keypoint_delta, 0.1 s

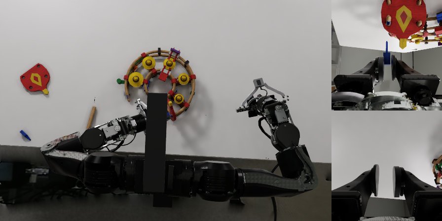R 309 1412 255, -8 89 46, -98 0 -19, 22. L 2 1405 195, 79 51 36, -42 2 91, 13. Camera 1560, 0 99 15, 100 0 0

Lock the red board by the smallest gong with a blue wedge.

R500500500504500501496500499 L499501500506501489494502513
